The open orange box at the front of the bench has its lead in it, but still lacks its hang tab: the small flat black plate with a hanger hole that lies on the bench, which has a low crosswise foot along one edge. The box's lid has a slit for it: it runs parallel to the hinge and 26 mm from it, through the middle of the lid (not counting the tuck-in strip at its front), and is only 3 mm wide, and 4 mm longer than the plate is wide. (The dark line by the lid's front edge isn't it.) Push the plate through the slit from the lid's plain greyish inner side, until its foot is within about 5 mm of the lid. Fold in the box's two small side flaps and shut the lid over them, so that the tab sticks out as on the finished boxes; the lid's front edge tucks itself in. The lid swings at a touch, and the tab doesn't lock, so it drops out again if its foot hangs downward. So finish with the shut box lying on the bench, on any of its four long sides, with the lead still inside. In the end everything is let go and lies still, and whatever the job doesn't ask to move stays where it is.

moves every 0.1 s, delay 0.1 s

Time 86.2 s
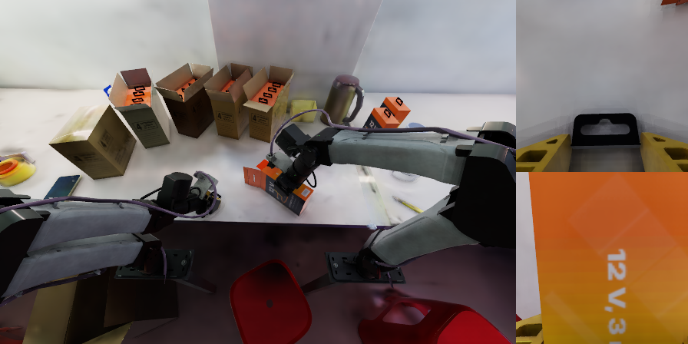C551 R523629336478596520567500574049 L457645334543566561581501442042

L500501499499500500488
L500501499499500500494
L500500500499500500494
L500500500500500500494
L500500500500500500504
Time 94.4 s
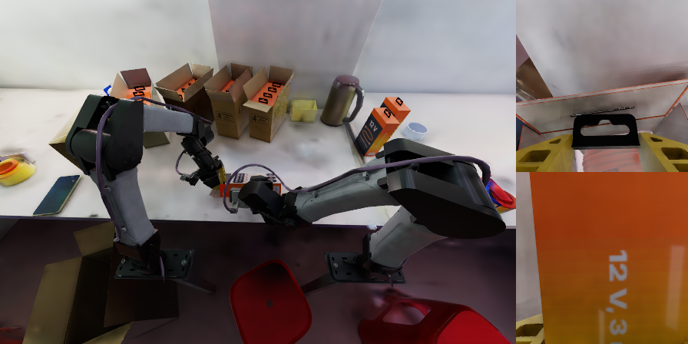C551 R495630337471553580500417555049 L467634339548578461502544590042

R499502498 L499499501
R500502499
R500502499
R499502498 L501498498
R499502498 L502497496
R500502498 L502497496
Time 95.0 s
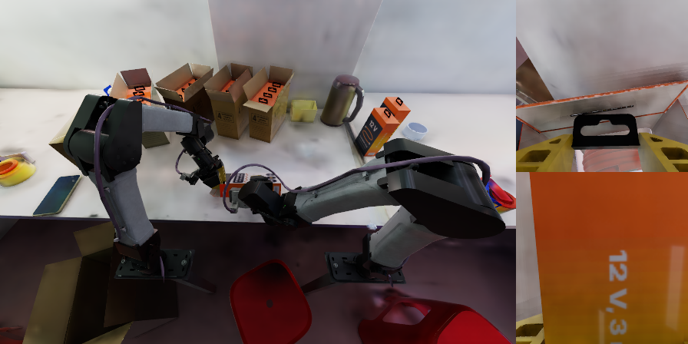C551 R495630337471553580500417555049 L467633340548579462503542591042

R500502499 L501498494
R500502499 L501498493
R500502498 L501500492
R500502498 L501502493
R500502499 L501504494
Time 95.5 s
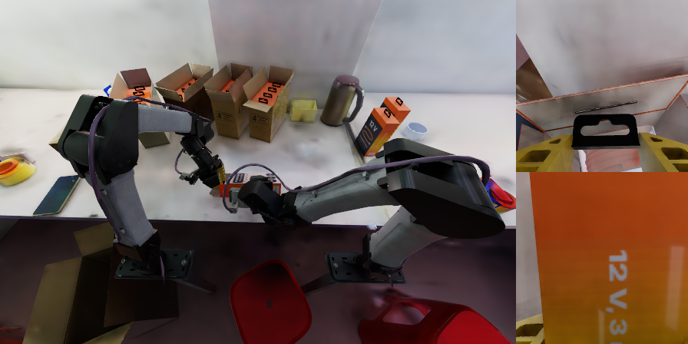C551 R495630337471553580500417555049 L467633339547580463503540592042

R500502499 L501506493497500500500
R500502499 L501508493494499500500
R500502499 L501510493491499500500
R499502499 L501509494491499500500
R499502499 L501511494488499500500
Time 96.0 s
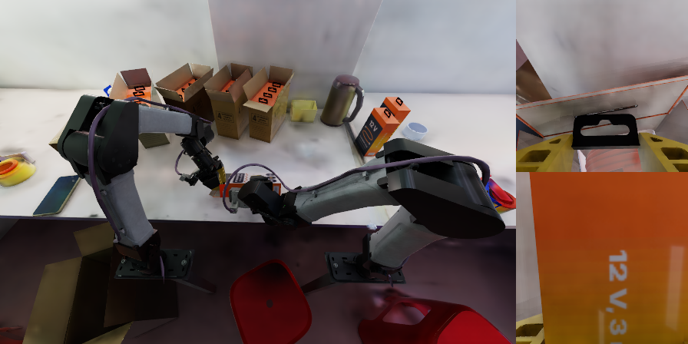C551 R495630337471553580500417556049 L467634338547580463503541591042

L502511495487499500500
L502508495489499499500
R499502499 L502505495491499499500
R499501499 L503501496494499498500
R500502499 L503501496494499498500
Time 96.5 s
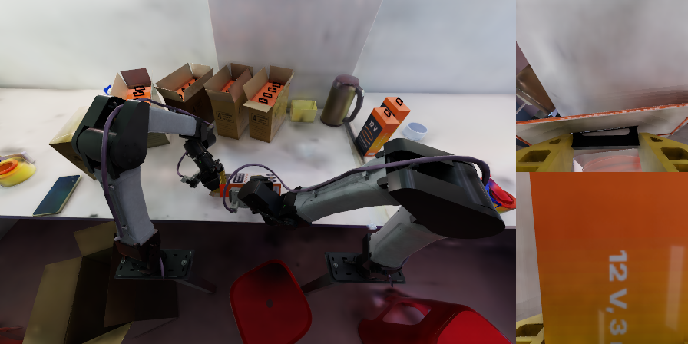C551 R495630337471553580500417556049 L467637338546578457502547588042

R499501499 L503501496494499498500
L503501496494499498500
R499502499 L503501497495499498500
L502500497496499498500
L501500497
L501500498
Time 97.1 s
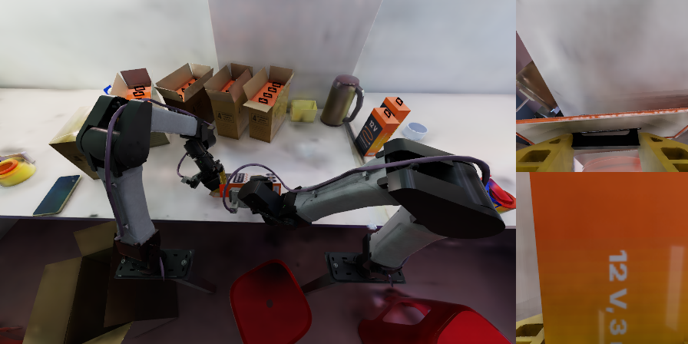C551 R495630337471553580500417556049 L467637337547576455501551586042

R499502499 L501500498
R499501499 L501500498
hold
hold
hold
L500500499500500500514
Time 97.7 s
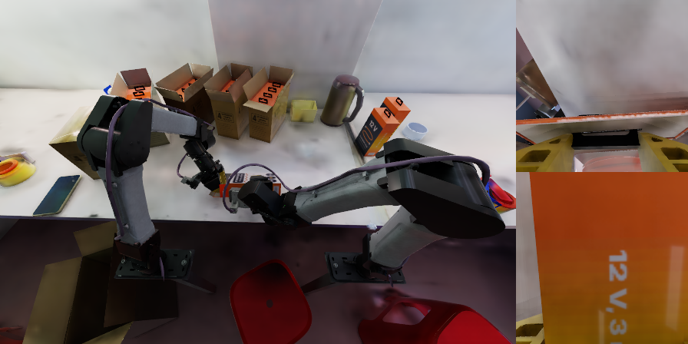C551 R495630337471553580500417556049 L467637337548575454501551586042

L500500499500500500511
L500500499500500500507
hold
hold
hold
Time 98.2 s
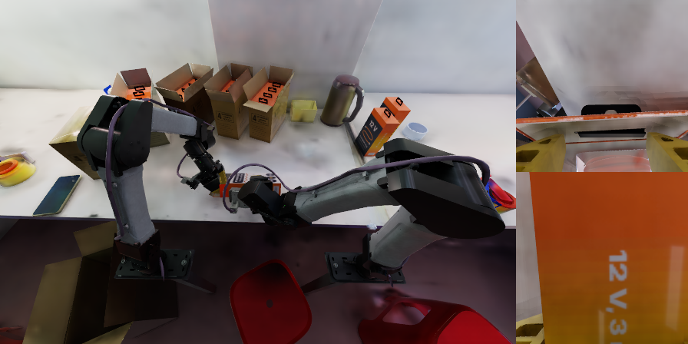C551 R495630337471553580500417556049 L467637337548574454501552585053

L495497506499499499500
R499501499 L490493512497497498500
L487494520497498498500
L485496528
L491501531
L497505531
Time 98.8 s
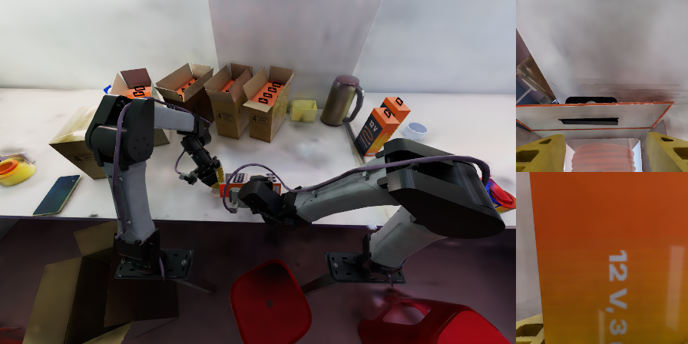C551 R495630337471553580500417556049 L464636343551572453500555584053

L506506523
L513505515
L515499504
L516494498
R499502499 L513492494
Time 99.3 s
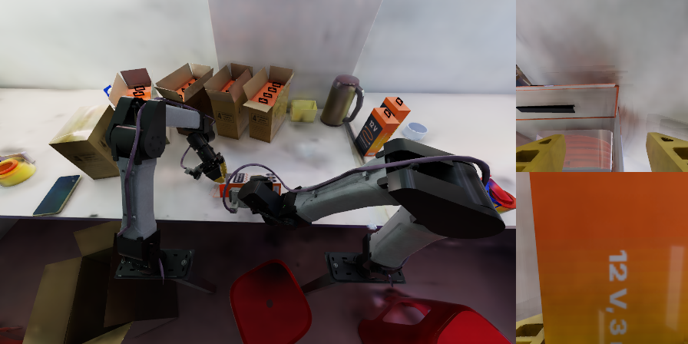C551 R495630337471553580500417556049 L468639349550572451502555583053

L508490492
L505489489502497501500
R500502499 L505486490504497500500
R500502499 L509486493506498499500
R499502499 L511487494505498499500
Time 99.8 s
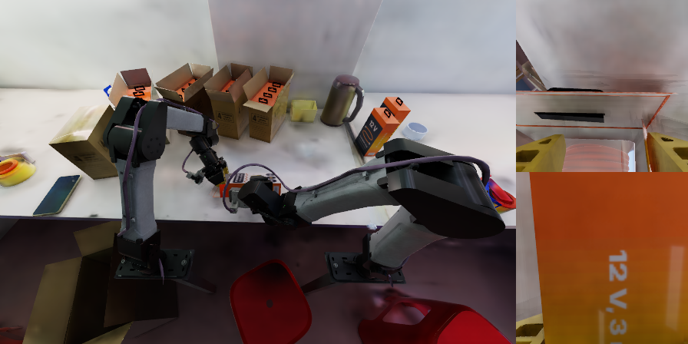C551 R495630337471553580500417556049 L470638343549571449501558582053

R500502499 L512490498505498499500
R500502499 L513492502504498499500
R500502499 L510492506505497499500
R500502499 L507492507505497499500
R500502499 L506492507505498498500
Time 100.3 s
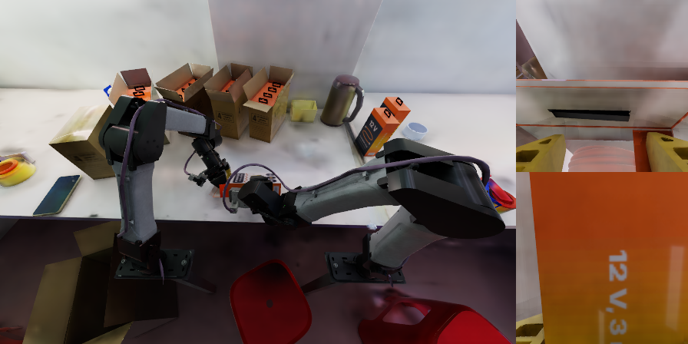C551 R495630337471553580500417556049 L472637340549571449500558581053

R500502499 L505492507505499498500
R500502499 L493489504505499498500
R500502499 L481486501505499498500
R500502499 L472482490505499498500
R500502499 L466481480
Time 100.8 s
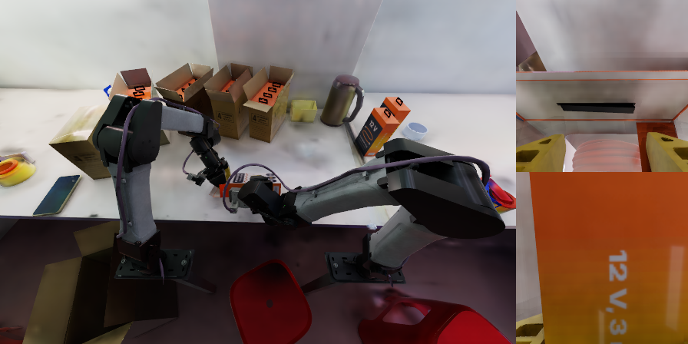C551 R495630337471553580500417556049 L470634340551572453500555584053

R500502499 L474486481
R500502499 L486486479500503501500
R500502499 L494486476499503502500
R500502499 L502489476498503502500
R500502499 L511490480498502502500
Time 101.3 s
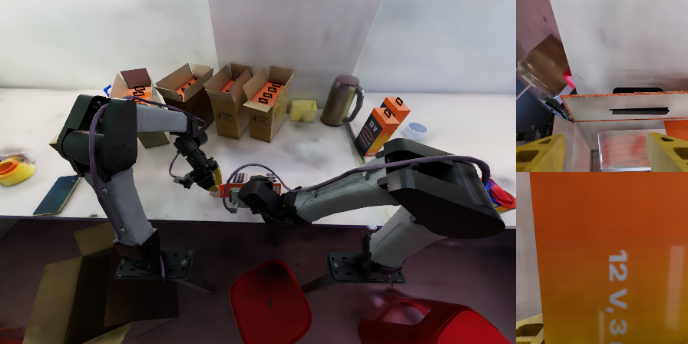C551 R495630337471553580500417556049 L465628332553572455500553585053

R499502499 L514497492498501502500
R500502499 L513503499498499502500
R500502499 L508507509499498502500
R500502499 L505510515
R500502499 L503512519
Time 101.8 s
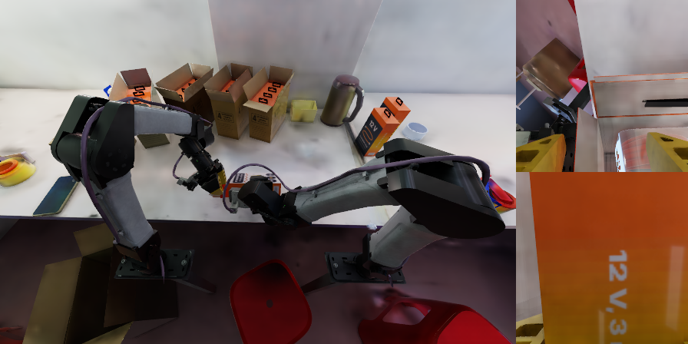C551 R495630337471553580500417556049 L470627331551572453501554584053

R500502499 L503513518
R500502499 L502510514
R500502499 L503509512
R500502499 L503508512
R500502499 L504509512
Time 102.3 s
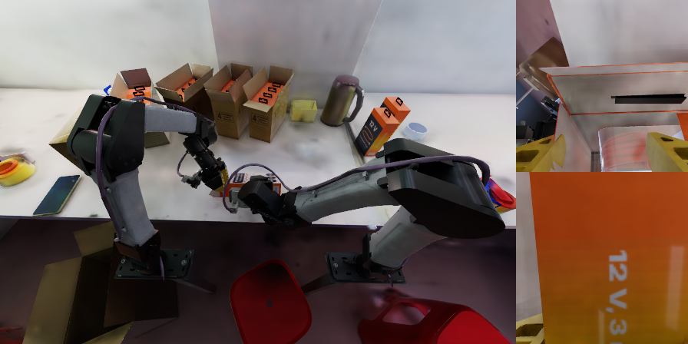C551 R495630337471553580500417556049 L471630334551572453501554584053

R500502499 L504508511
R500502499 L506508512
R500502499 L509508512
R500502499 L509508512
R500502499 L506508512
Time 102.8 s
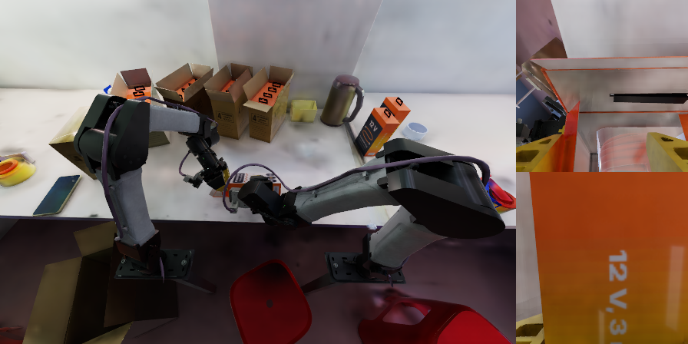C551 R495630337471553580500417556049 L473630334550572451501556583053

R500502499 L503508512
R500502499 L503507512
R500502499 L503507512
R500502499 L503508512
R500502499 L503507512
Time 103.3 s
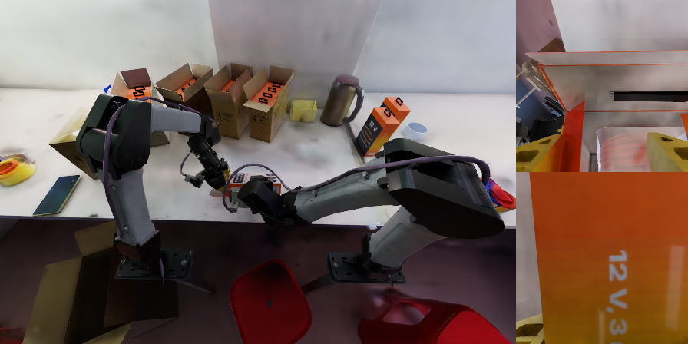C551 R495630337471553580500417556049 L473630334549571450500557582053

R500502499 L503507512504499499500
R500502499 L503507512504499499500
R500502499 L503507512504499499500
R500502499 L498503508504499498500
R500502499 L492500504504500498500
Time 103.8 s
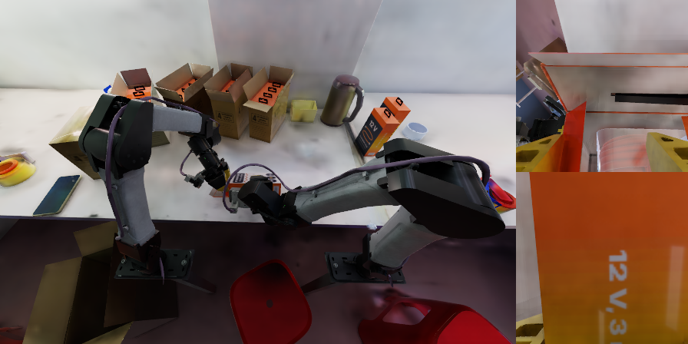C551 R495630337471553580500417556049 L473630334549571449500558581053

R500502499 L488501505504500498500
R500502499 L484502506504500498500
R500502499 L484504509504501499500
R500502498 L486507511504501500500
R500502498 L490509512504501502500
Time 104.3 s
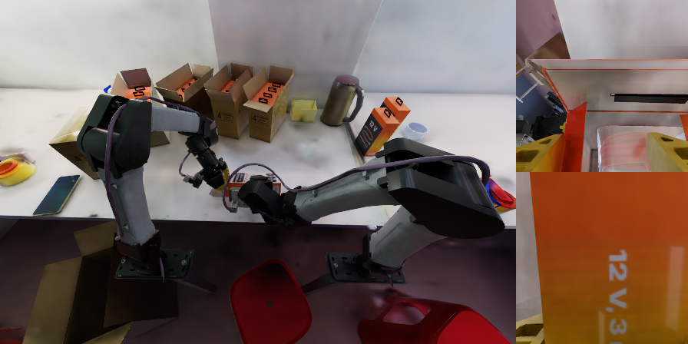C551 R495630338471553580501417556049 L472630335553569450502558581053

R501502498 L494511514504502502500
R501502499 L497511514505502503500
R501502498 L500511514506502502500
R500502498 L501511515508502502500
R500502498 L504510515508501502500
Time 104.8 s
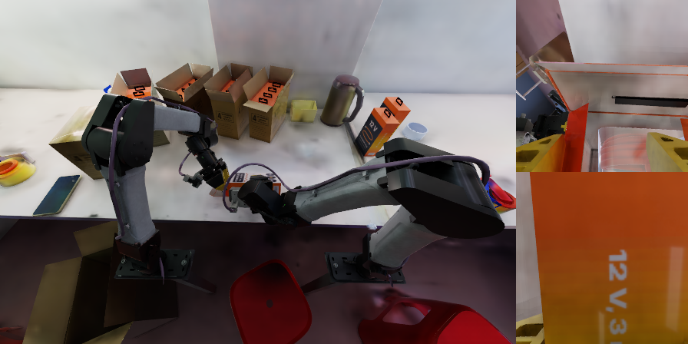C551 R495630338471553580501417556049 L472630335552567447501561579053

R501502499 L506510515508501501500
R501502499 L506510515508500501500
R501502499 L506510515508500500500
R500502498 L505510515508500500500
R501502498 L504510515508500500500
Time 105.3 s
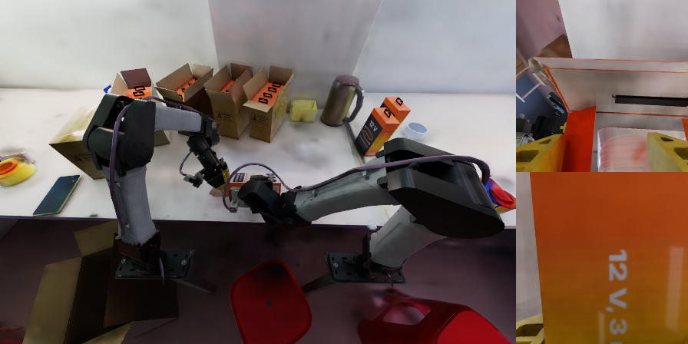C551 R495630338471553580501417556049 L472630335551568447501561580053

R501502498 L502509515507500500500
R501502499 L501509515507500500500
R501502499 L501509514507500500500
R501502499 L502508514507500500500
R500502498 L501508513507500500500
R500502498 L495506512507501500500
R501502498 L490503511507502500500
R501502499 L487504512507502500500
R501502499 L483505514507502500500
R501502499 L483507515507501500500
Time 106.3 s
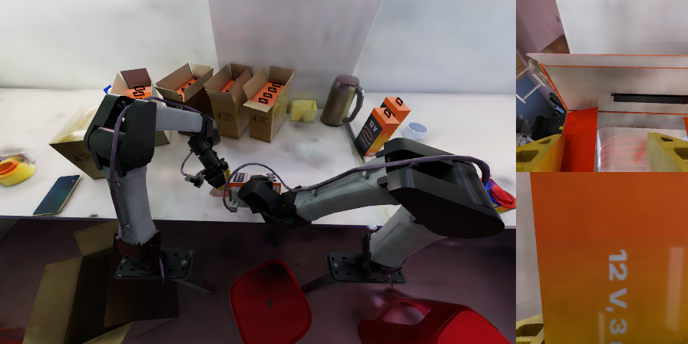C551 R495630338471553580501417556049 L473630335551568448502560580053

R501502498 L484508516506501501500
R501502498 L486509516506501502500
R501502498 L488510516506502503500
R501502497 L489510516507502503500
R501502497 L490510515508501502500
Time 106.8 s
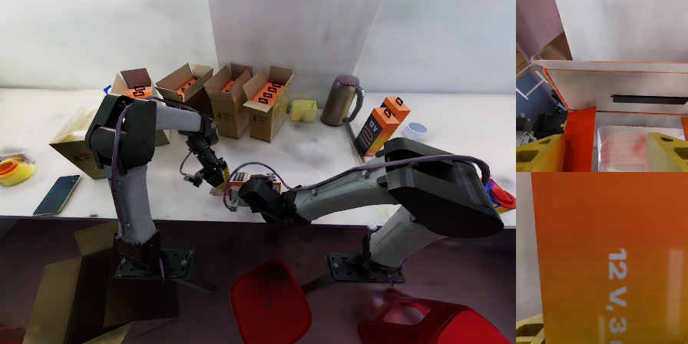C551 R495630338471553580502417556049 L472630336553566447503561579053

R501502497 L492509516509501502500
R501502497 L493510515509501502500
R501502498 L495509515509501502500
R501502497 L497509515509501502500
R501502497 L499509514509501502500
R501502497 L500509514509501502500
R501502497 L500509514508501502500
R501502497 L499509514509501502500
R501502498 L498509514509501502500
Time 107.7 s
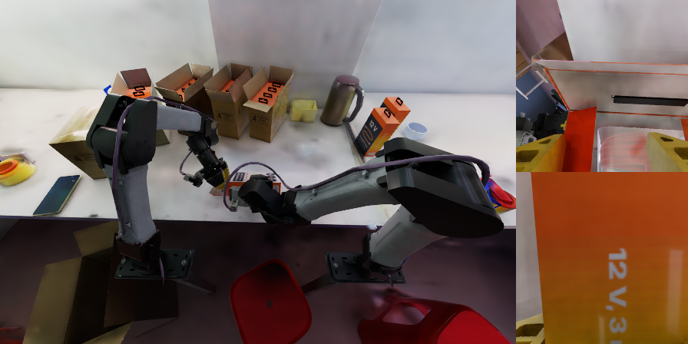C551 R495630338471553579502417556049 L472630336552566446502562579053

R501502498 L499509514509501502500
R501502497 L499509514509501502500
R501502497 L498509515509501502500
R501502498 L498509515509501502500
R501502498 L498509515509501502500
R501502498 L499503507509502501500
R501502498 L499497501509503501500
R501502498 L497496499509503501500
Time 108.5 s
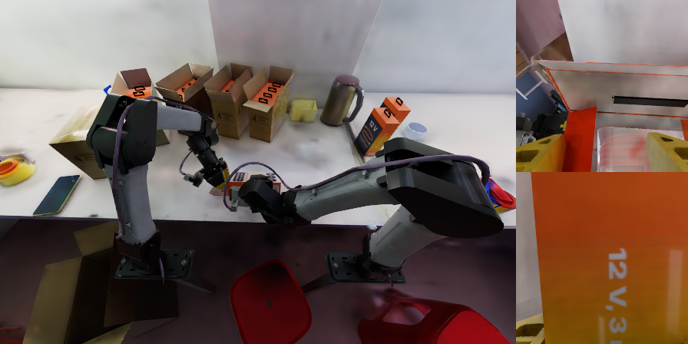C551 R495630338471553579501417556049 L472630336551567447502561579053

R501502498 L495496498508502501500
R501502498 L490496497505501500500
R501502498 L486495496503501501500
R501502498 L484497496502502501500
R501502498 L481498498
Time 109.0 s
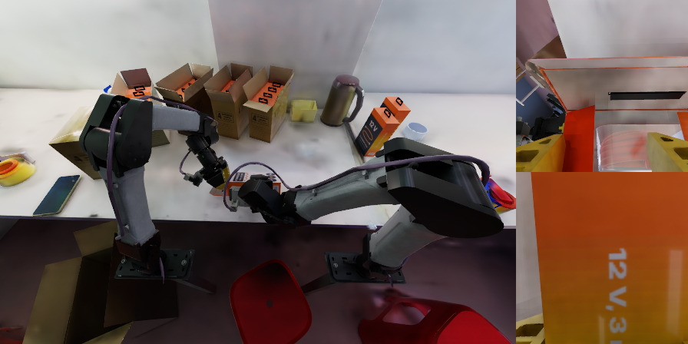C551 R495630338471553580501417556049 L471630337552570451503556583053

R501502498 L482499499
R501502498 L487500498499503502500
R501502498 L490501497498503502500
R501502498 L493502498498503502500
R501502498 L493503498497503502500
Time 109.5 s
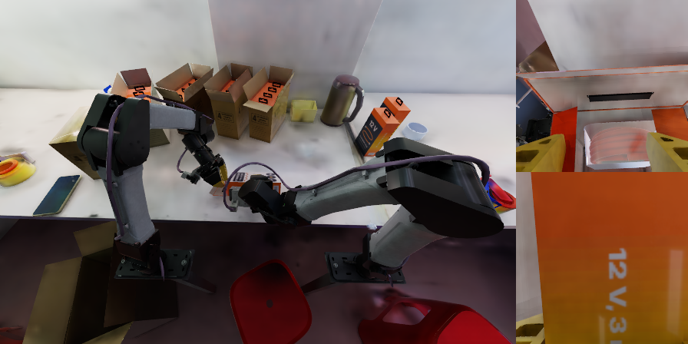C551 R495630338471553580501417556049 L469631340552572454503553585053

R501502498 L494504499497502502500
R501502498 L494502497497502502500
R501502498 L494501496496502502500
R501502498 L496501496496502502500
R501502498 L495500495496502502500
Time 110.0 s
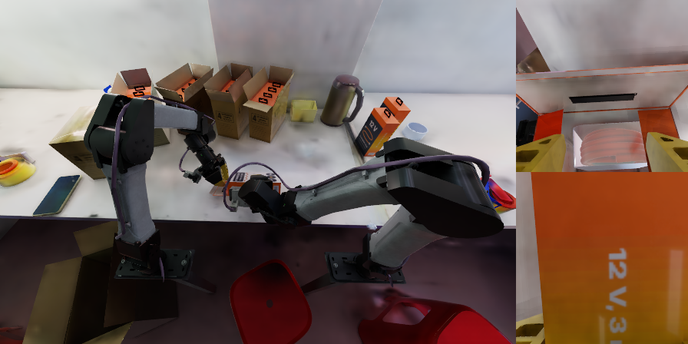C551 R495630338471553580501417556049 L469633342552572454503552585053

R501502498 L494499492496502502500
R501502498 L494498490496502502500
R501502498 L494498490496502502500
R501502498 L494498490496502502500
R501502498 L494498490496502502500
R501501498 L494498490496502502500
R501502498 L495498491496502502500
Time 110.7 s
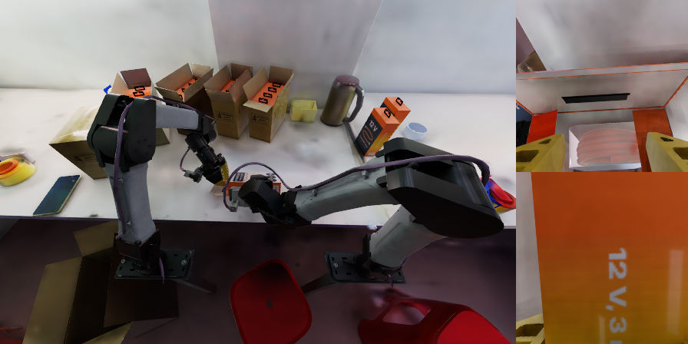C551 R495630338471553580501417556049 L469633342552572453504553585053

R501502498 L496498493497501502500
R501502498 L497499495
R501501498 L498499498
R501502498
R501502498
